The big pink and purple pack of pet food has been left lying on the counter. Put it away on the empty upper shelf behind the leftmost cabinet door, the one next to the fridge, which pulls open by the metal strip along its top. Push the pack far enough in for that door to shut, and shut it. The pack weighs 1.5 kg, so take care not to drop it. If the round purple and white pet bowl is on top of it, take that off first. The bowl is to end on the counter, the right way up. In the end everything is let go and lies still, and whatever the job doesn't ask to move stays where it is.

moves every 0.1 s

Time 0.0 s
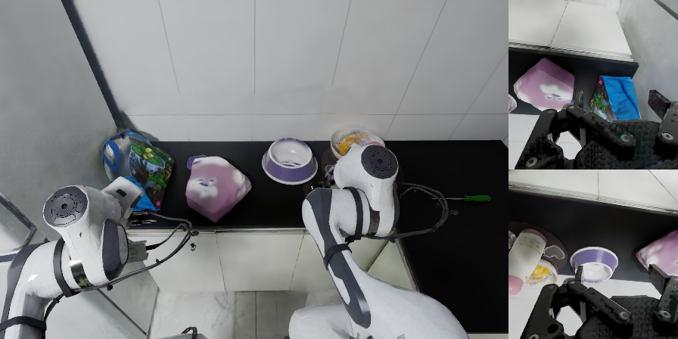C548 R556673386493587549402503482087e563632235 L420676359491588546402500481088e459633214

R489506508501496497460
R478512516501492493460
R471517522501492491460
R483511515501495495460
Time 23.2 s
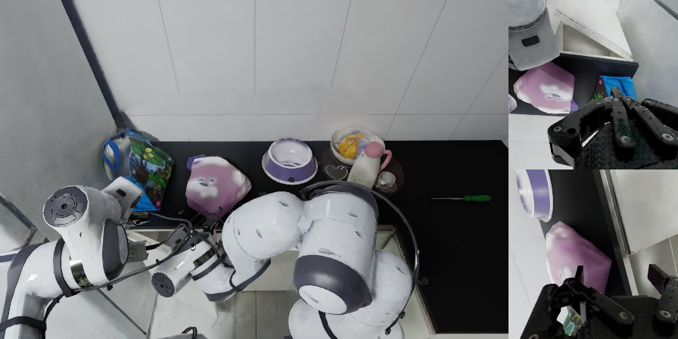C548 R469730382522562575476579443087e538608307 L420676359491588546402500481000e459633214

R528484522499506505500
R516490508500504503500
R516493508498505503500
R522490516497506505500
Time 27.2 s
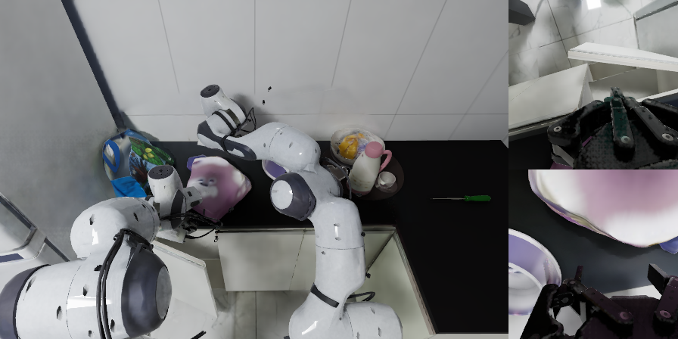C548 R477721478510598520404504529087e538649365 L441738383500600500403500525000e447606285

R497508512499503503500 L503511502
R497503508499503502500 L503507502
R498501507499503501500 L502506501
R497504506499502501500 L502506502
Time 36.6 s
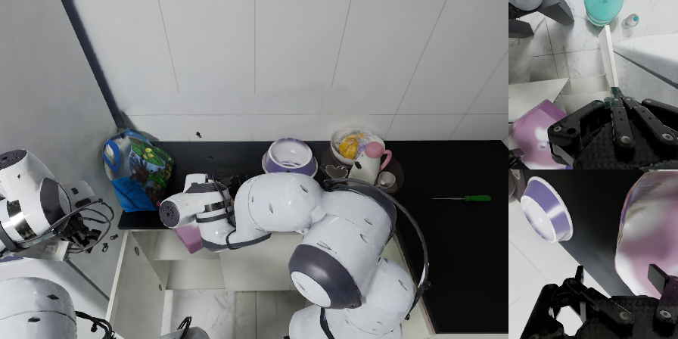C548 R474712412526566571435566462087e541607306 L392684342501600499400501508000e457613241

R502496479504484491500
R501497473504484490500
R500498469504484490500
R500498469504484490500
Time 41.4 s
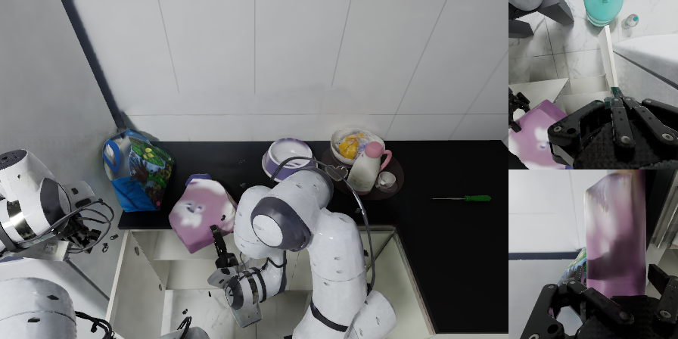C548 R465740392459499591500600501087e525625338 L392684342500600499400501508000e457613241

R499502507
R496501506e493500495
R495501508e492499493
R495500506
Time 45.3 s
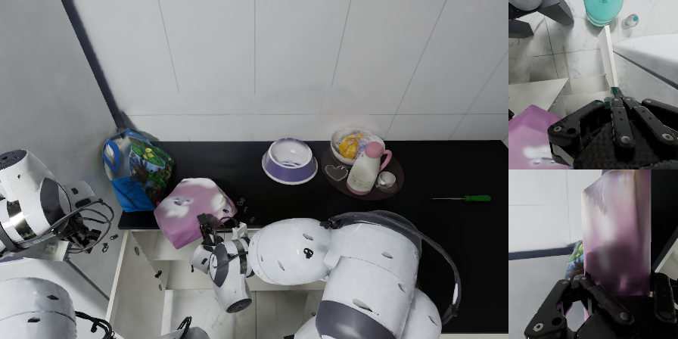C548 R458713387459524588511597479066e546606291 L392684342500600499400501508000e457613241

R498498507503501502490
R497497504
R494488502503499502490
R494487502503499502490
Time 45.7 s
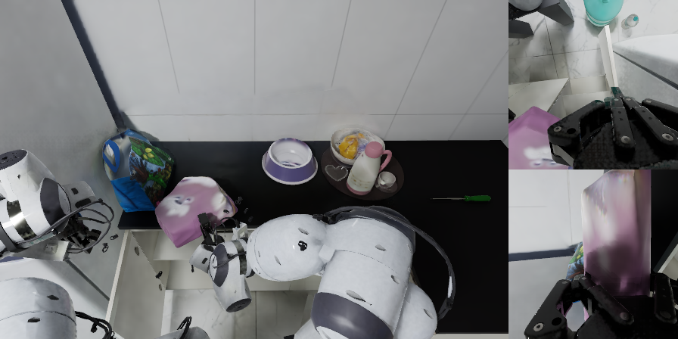C548 R458714388459523589510597480066e545606293 L392684342500600499400501508000e457613241

R498495501
hold
hold
R498498501
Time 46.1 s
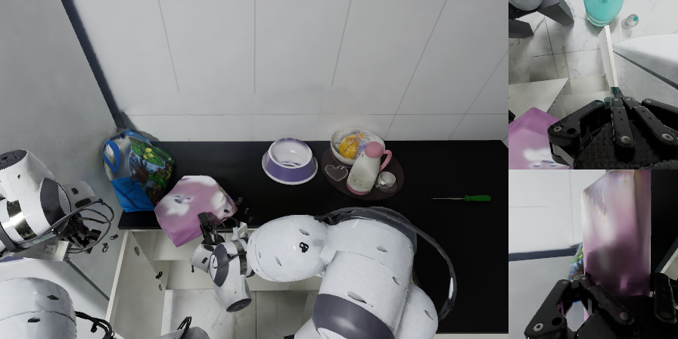C548 R458713388459521589509598481066e545606293 L392684342500600499400501508000e457613241

R498499500
hold
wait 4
R498484488495499497490
R497467476490498495490
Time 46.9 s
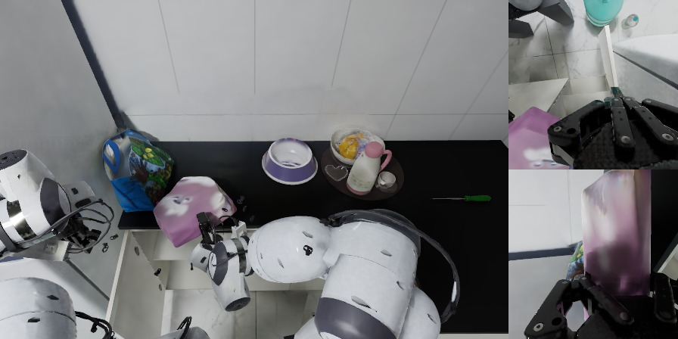C548 R457710386459527587512596476066e548606289 L392684342500600499400501508000e457613241

R497453466488496495490
R499454466490495495490
R505468469489495494490
R506470468488495493490
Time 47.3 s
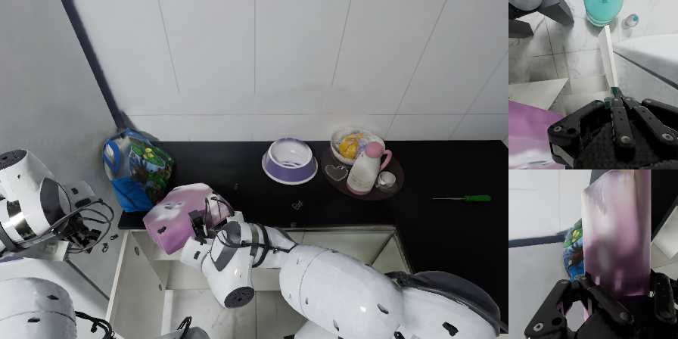C548 R457694372456543578522590463066e562610267 L392684342500600499400501508000e457613241

R506464465490494494490
R507465460489493494490
R510473457487492493490e606516530
R512473450483490492490e622519552
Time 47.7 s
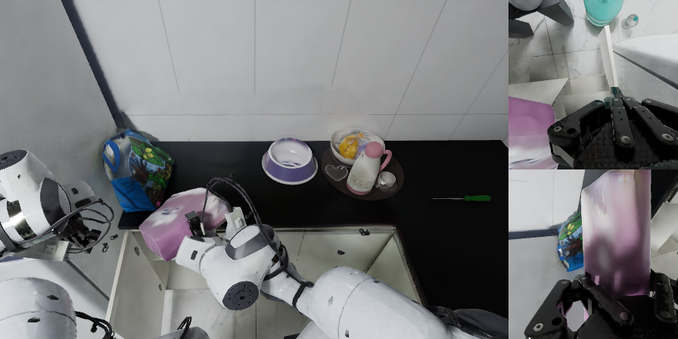C548 R459684362456551574529586458066e576616260 L392684342500600499400501508000e457613241

R514480452483489492490e606522551
R516508453481490489490e579520550
R514528459481491489490e549512545
R506520478489495494490
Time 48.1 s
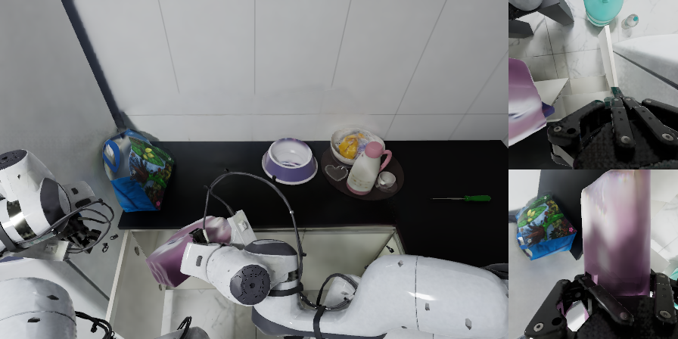C548 R466690346459573555545569443066e602622277 L392684342500600499400501508000e457613241

R497510500497499499490
R496517505497500499490
R496529499495500498490
R493529499496500500490
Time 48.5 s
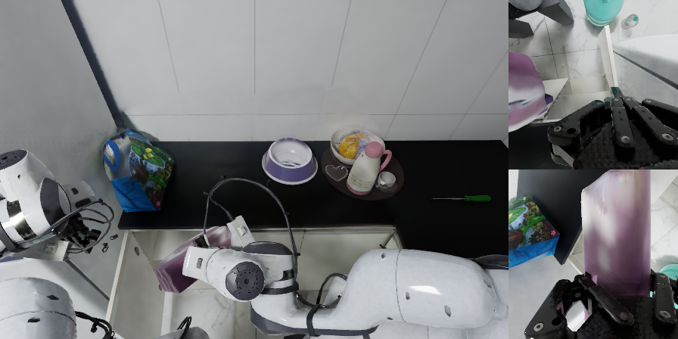C548 R467701346463578551548563438066e596618279 L392684342500600499400501508000e457613241

R491523505498500501490
R491523507499500500490
R490527506
R488526505499500501490
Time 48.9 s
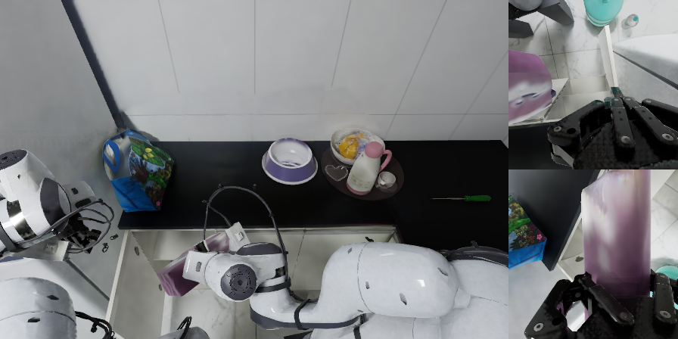C548 R466714348466580549549560436066e583611280 L392684342500600499400501508000e457613241

R488524507e457485508
R487526507
R485525507500499503490
R485526506
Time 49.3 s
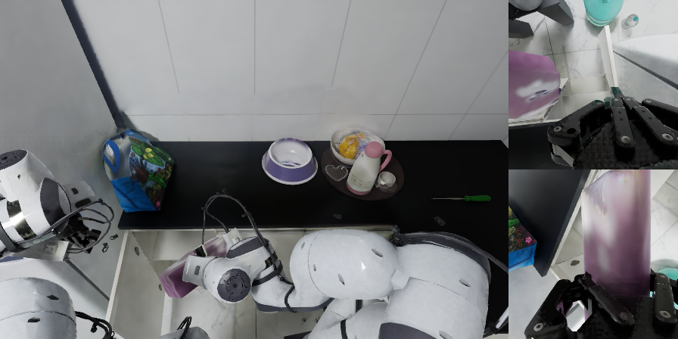C548 R463727351467581549549559436066e564606284 L392684342500600499400501508000e457613241

R484528506
R482526506
R482525505499498502490
R482527504499498502490
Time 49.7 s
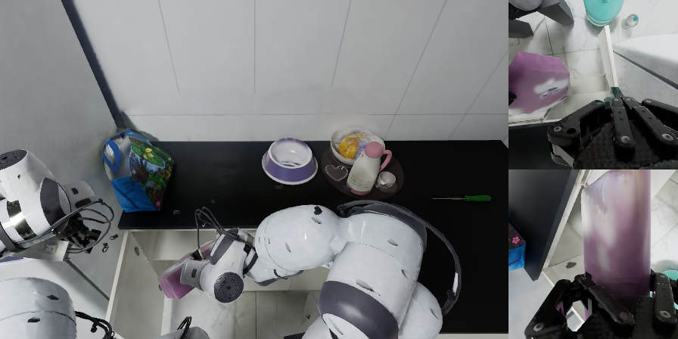C548 R458739355466580549549560437066e547606297 L392684342500600499400501508000e457613241

R482528504500498503490
R482526503500497503490
R482527504500497503490
R483528505500497502490
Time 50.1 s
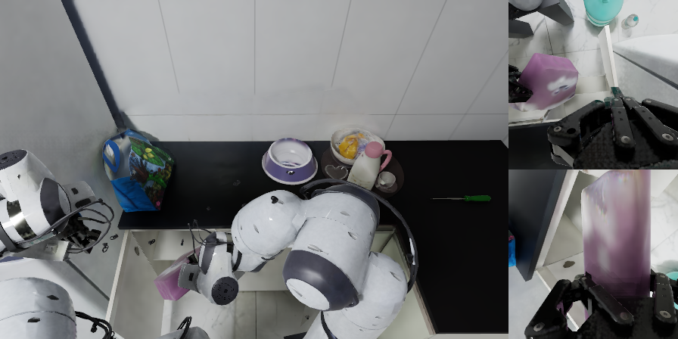C548 R452750358462578550550563440066e535609310 L392684342500600499400501508000e457613241

R483526505501498502490
R482527504500497503490
R483527506501497504490
R484526506501497504490
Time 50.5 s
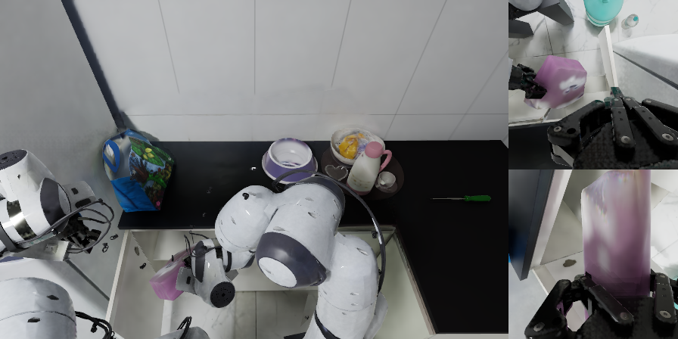C548 R444761362457574551549567445066e525616320 L392684342500600499400501508000e457613241

R484528507502497503490
R484527508502497503490
R485525509502498504490
R487526510502498504490
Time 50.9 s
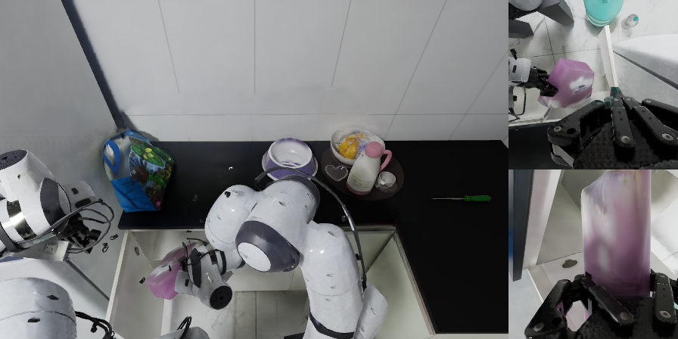C548 R438772367451569554548573450066e516625329 L392684342500600499400501508000e457613241

R488526512503498504490
R488525513503498504490
R490526515503498505490e491526526
R492525517504499506490e493527526
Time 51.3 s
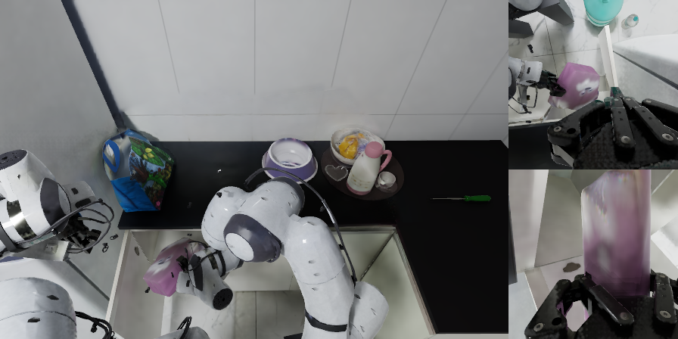C548 R432781375445561557543579457066e510635338 L392684342500600499400501508000e457613241

R494523517504500506490
R496525517503500505490
R495524517504500506490
R496522519505500506490
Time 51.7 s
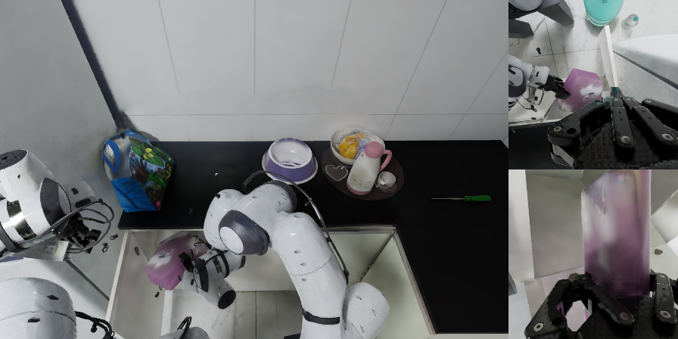C548 R430791385441551562536586464066e505647344 L392684342500600499400501508000e457613241

R499524519505501506490e453524464
R495523517506501507490
R495522517507502507490
R509531525506505505490
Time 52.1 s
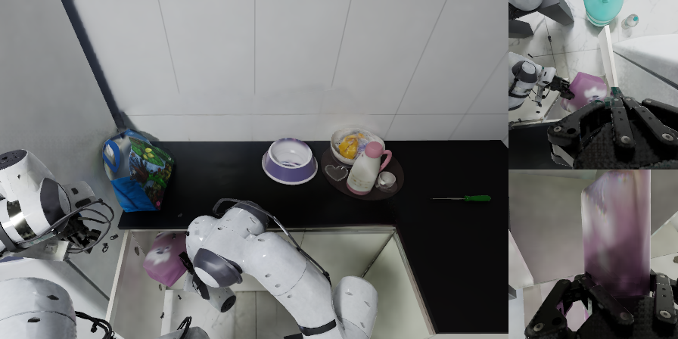C548 R426799392437538567527592473066e490659334 L392684342500600499400501508000e457613241

R514530530506506506490e486542502
R504524523507504507490e481541490
R498527513507503506490
R502530514507505506490
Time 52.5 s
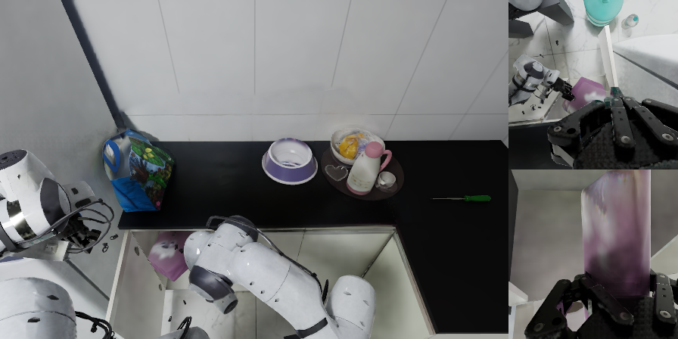C548 R426809401437525573516597481066e485677333 L392684342500600499400501508000e457613241

R509527522508506506490e491549492
R511530523508506506490e493554488
R504531515509505506490
R500528508508504506490
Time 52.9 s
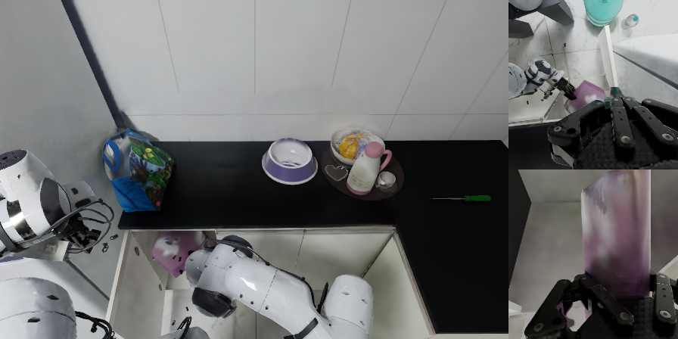C548 R426820408440509579506600493066e484697330 L392684342500600499400501508000e457613241

R508529511505505503490
R512525513502505501490e507533496
R507520509502504501490e505530492
R504517501
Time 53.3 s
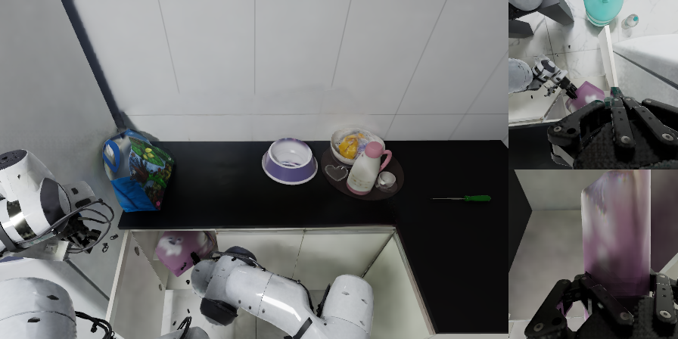C548 R426829412443504582503600497066e486711329 L392684342500600499400501508000e457613241

R506515499
R510513504
R511513505499503499490
R509513502
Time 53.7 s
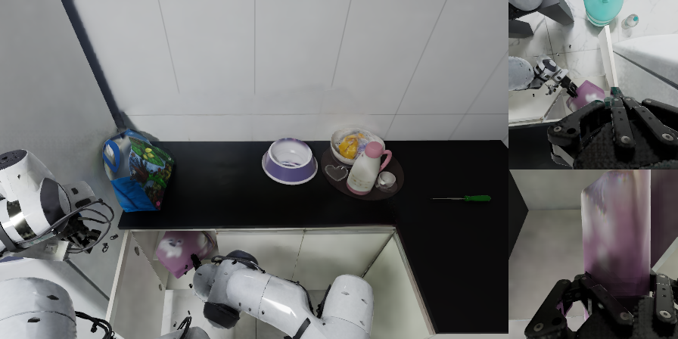C548 R426832412443504582502600496066e488716329 L392684342500600499400501508000e457613241

R508512500
R509514500498501498490
R511516500498501498490
R511515500497501498490
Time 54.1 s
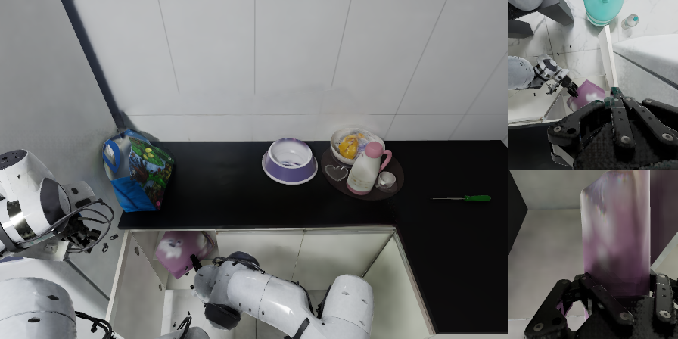C548 R426833412443504582503600497066e488717329 L392684342500600499400501508000e457613241

R510513500497501499490
R510511500497501499490
R510510500498501498490
R510510500498501498490
